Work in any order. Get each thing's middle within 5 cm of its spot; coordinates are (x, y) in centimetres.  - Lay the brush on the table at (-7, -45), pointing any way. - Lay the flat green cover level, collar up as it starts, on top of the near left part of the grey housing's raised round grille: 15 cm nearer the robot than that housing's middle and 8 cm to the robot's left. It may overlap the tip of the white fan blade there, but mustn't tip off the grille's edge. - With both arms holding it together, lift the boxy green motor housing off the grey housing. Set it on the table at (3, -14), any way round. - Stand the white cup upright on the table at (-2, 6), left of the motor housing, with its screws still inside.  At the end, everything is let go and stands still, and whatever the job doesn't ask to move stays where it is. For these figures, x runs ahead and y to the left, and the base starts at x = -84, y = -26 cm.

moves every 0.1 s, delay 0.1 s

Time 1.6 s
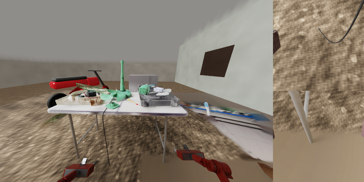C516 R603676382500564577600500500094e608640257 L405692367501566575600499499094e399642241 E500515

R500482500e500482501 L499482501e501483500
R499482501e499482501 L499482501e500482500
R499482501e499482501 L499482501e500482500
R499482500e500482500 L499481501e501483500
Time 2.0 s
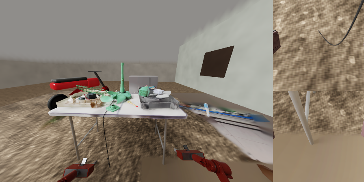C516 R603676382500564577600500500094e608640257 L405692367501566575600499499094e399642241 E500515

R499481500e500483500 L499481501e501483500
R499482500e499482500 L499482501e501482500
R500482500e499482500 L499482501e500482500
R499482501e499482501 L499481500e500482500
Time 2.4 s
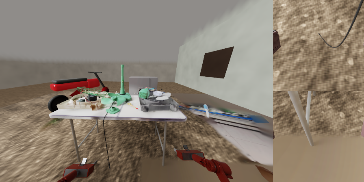C516 R603676382500564577600500500094e608640257 L405692367501566575600499499094e399642241 E500515

R499482501e499482501 L499482500e501483500
R499481500e500482500 L499482501e501482501
R499482500e500482500 L499482501e501482501
R500482500e499482500 L499482501e501483501
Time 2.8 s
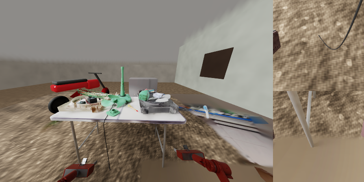C516 R603676382500564577600500500094e608640257 L405692367501566575600499499094e399642241 E500515

R499482500e499483500 L499481501e501483500
R499482501e499482501 L499481501e500482501
R499482501e499482501 L499482501e500482500
R499481500e500482500 L499482501e501482500
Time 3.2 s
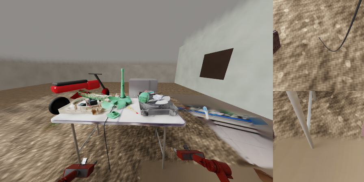C516 R603676382500564577600500500094e608640257 L405692367501566575600499499094e399642241 E500515

R499482500e500482500 L499482501e501483500
R500482500e499482500 L499481501e501483500
R499482500e499482500 L499482501e501482500
R499482500e499482501 L499482501e500482500
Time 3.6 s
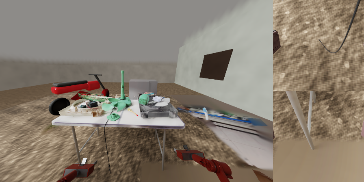C516 R603676382500564577600500500094e608640257 L405692367501566575600499499094e399642241 E500515

R500482501e500482501 L499481500e500483500
R499482501e500482501 L499482500e501483500
R499481500e499482500 L499482501e501482501
R499482500e499482500 L499481501e501482501
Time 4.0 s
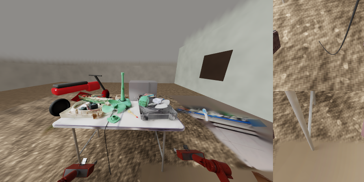C516 R603676382500564577600500500094e608640257 L405692367501566576600499499094e399642241 E500515

R499482500e500482500 L499481501e501483501
R499482500e500483501 L499482501e500483501
R499482501e499482501 L499482501e500482501
R500482501e499482501 L499482501e501482500
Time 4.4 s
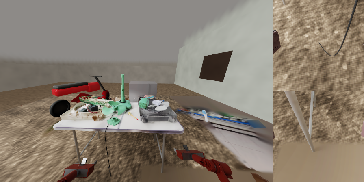C516 R603676382500564577600500500094e608640257 L405692367501566576600499499094e399642241 E500515

R500481500e499482500 L499481501e501482500
R499482500e499482500 L499482501e501482500
R499482501e500482501 L499482501e501482500
R499482500e500483501 L499481501e500483500
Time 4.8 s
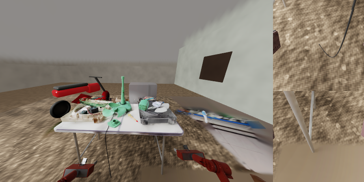C516 R603676382500564577600500500094e608640257 L405692367501566575600499499094e399643241 E500515

R499482500e499483500 L499481501e500483500
R499489500e499489500 L499489501e501489500
R499496500e499496501 L499496501e501496500
R499499501e499499501 Le501499500
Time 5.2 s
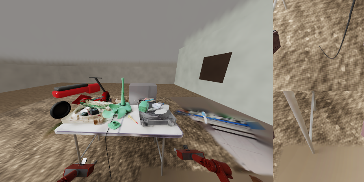C516 R603675382500563577600500500094e608640257 L405691367501565576600499499094e399642241 E500515

Re500499501 Le501499500
Re500499500 Le501499500
hold
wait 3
E500653
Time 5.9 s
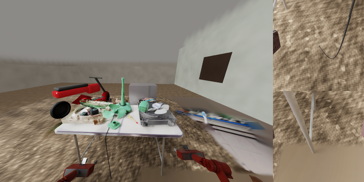C516 R603675382500563577600500500094e608640257 L405691367501565576600499499094e399642241 E500519

E500653
E500606
E500536
E500505
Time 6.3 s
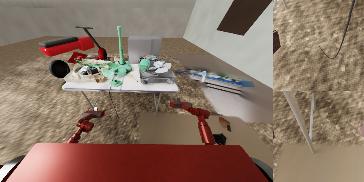C546 R603668379500563577600500500094e608633253 L405684364502565576600499498094e399635237 E500545

hold
hold
R493494499500497500500 L503494500499505500500
R486489498501494500500 L505489500499510501500
R476481497502490500500 L508483501498518502500
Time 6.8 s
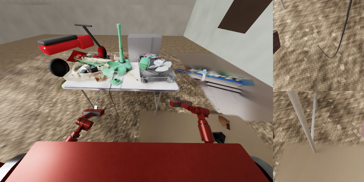C546 R601667378497563577600501503094e609632253 L406683363505566575600500494094e393634239 E500546

R467475496502487501500 L512478501497523502500
R463472496503485501500 L511475502497524503500
R462471495503484501500 L511475501497525503500
R462471495502484501500 L511474500497525503500
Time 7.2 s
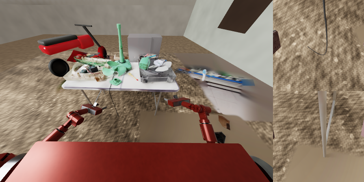C546 R584655376478560577596501527094e611631255 L412673364530570564589502455094e366622251 E500546

R462470496503485501500 L511474499497525503500
R461469496503485502500 L511473499498525503500
R461470495502484502500 L511473498498525503500
R461469495502484502500 L511473497498525503500
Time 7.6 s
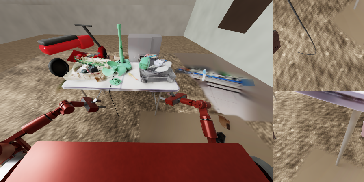C546 R569644374461557572589502546094e613630261 L417663363547574548568504427094e350605265 E500546

R461469495503484502500 L512472496498524503500
R461469495503484502500 L513472495498524503500
R461470495502484502500 L512472493498525503500
R460469495502484502500 L513472492499525503500
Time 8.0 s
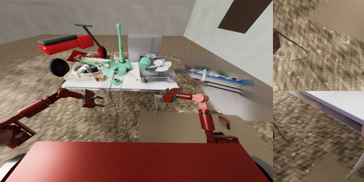C546 R552631372443553562575502566094e612626271 L422652360558578525535504406094e349592280 E500546

R460469495502484502500 L514473491499525503500
R461469495502484502500 L514473490499525503500
R461468495502484503500 L513472489500525503500
R461468495502484503500 L513473487500525504500
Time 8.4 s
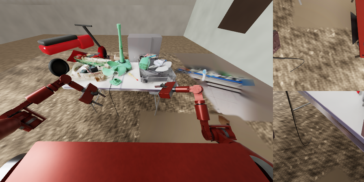C546 R535618370428550548556502583094e607619283 L427641355558581501496503400094e357585293 E500546

R461469495502484502500 L513473486500525504500
R461469495502485502500 L513473486501525504500
R461469494502485503500 L513473485501525504500
R467474495502486502500 L511476486501523503500
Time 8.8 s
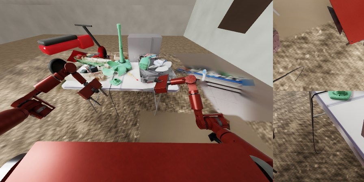C546 R516604368415545528532501595094e599609295 L433629347548585477454502411094e368576305 E500546

R472477496502489502500 L510479488501520503500
R480483497501492501500 L507484490500514503500
R485488497501494501500 L505489494500510502500
R492493499501497501500 L503494497500505500500e510502504
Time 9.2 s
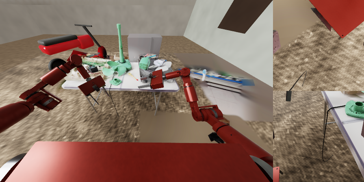C546 R508597366412544518520500598094e593601301 L436622343539587468436501423094e376571310 E500546

R498498500 L501498499e505505501
hold
hold
hold
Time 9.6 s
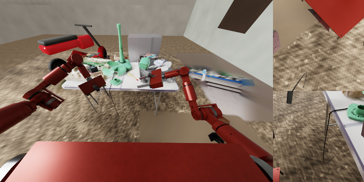C546 R506596366411543517518500598094e592600302 L437622342538586467434501425094e378571312 E500546

B505499499
B510498498
B514497498
B517497498
B517496497
B518496497
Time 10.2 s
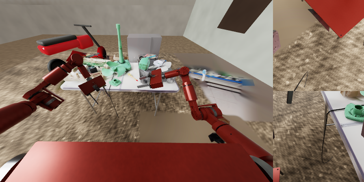C546 R506596366411543517518500598094e592600302 L437622342538586467434500425094e378571311 E500546

B518496497
B518496497
B518497497
B518497497
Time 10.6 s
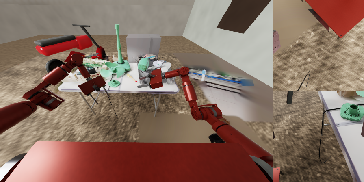C546 R506596366411543517518500598094e592600302 L437622342538586467434500425094e378571311 E500546

B517497497
B517496497
B517496497
B518496497
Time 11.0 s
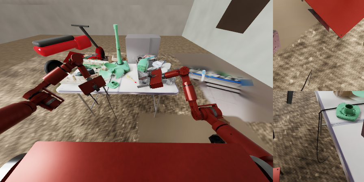C546 R506596366411543517518500598094e592600302 L437622342538586467434500425094e378571311 E500546

B518496497
B518496497
B518496497
B518496497
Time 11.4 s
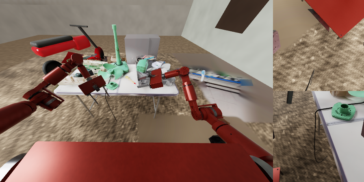C546 R506596366411543517518500598094e592600302 L437622342538586467434500425094e378571311 E500546

B518496497
B518496497
B517496497
B517497497
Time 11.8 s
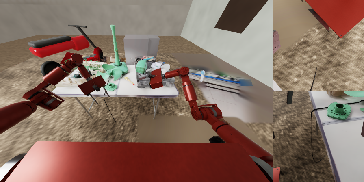C546 R506596366411543517518500598094e592600302 L437622342538586467434500425094e378571311 E500546

B517497497
B518497497
B518496497
B518496497
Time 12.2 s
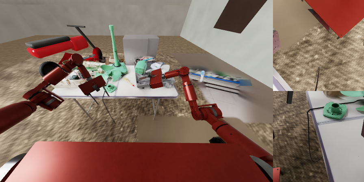C546 R506596366411543517518500598094e592600302 L437622342538586467434500425094e378571311 E500546

B518496497
B518496497
B518496497
B518496497
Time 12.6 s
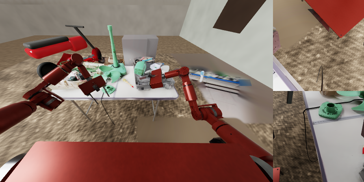C546 R506596366411543517518500598094e592600302 L437622342538586467434500425094e378571311 E500546

B518496497
B517496497
B517496497
B517497497
